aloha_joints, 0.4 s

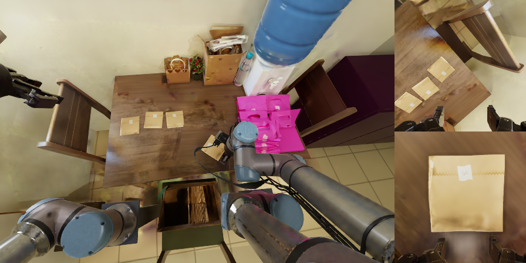R joints 84 -100 156 -146 -90 125, 259 -203 12, 0 0 -100, 76 -65 0, 62. L joints 72 -127 112 -102 -82 24, 368 366 426, 46 -1 -89, 57 77 29, 62. Camera 71 -7 769, 40 -7 -91, -9 -100 3
[1.249, -2.214, 1.963, -1.772, -1.432, 0.419, 0.71, 1.462, -1.752, 2.724, -2.553, -1.567, 2.177, 0.71]

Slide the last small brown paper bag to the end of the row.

[1.249, -2.214, 1.963, -1.772, -1.432, 0.419, 0.71, 1.508, -1.699, 2.694, -2.575, -1.567, 2.207, 0.70]
